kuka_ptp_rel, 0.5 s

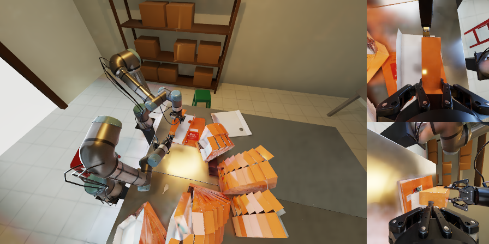R joints 105 -65 140 -206 -34 47, 350 150 131, 15 89 -42, 6 42 91, 0. L joints 65 -107 131 -114 -90 -105, 358 294 156, 0 0 -100, -99 15 0, 51. Camera 543 -343 1016, -13 59 -79, 98 21 0

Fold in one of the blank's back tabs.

R: PTP_REL {A1 -4.05, A2 -0.29, A3 3.09, A4 2.09, A5 2.52, A6 -5.82}
R: GRIP(0.3)
L: PTP_REL {A1 4.09, A2 -0.76, A3 -1.12, A4 1.89, A5 0.00, A6 4.09}
L: GRIP(10.5)
